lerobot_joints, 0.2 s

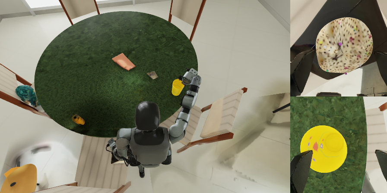R joints -103 -45 -3 76 91 71 -72, 398 -256 178, 37 -14 -92, -64 -76 -14, 81. L joints 10 10 29 28 -28 40 0, 1 265 -235, 7 6 -100, 71 -71 1, 81. Camera -175 7 1029, 48 3 -88, 1 -100 -2
{"right_j1.pos": -102.6, "right_j2.pos": -45.0, "right_j3.pos": -3.1, "right_j4.pos": 76.3, "right_j5.pos": 91.3, "right_j6.pos": 70.8, "right_j7.pos": -71.5, "right_grip.pos": 99, "left_j1.pos": 10.1, "left_j2.pos": 9.8, "left_j3.pos": 29.5, "left_j4.pos": 28.1, "left_j5.pos": -27.6, "left_j6.pos": 39.9, "left_j7.pos": 0.3, "left_grip.pos": 99}

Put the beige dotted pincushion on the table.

{"right_j1.pos": -102.6, "right_j2.pos": -45.0, "right_j3.pos": -3.1, "right_j4.pos": 76.3, "right_j5.pos": 91.3, "right_j6.pos": 70.8, "right_j7.pos": -71.5, "right_grip.pos": 100, "left_j1.pos": 8.4, "left_j2.pos": 10.6, "left_j3.pos": 29.3, "left_j4.pos": 32.2, "left_j5.pos": -26.7, "left_j6.pos": 37.5, "left_j7.pos": -0.7, "left_grip.pos": 100}
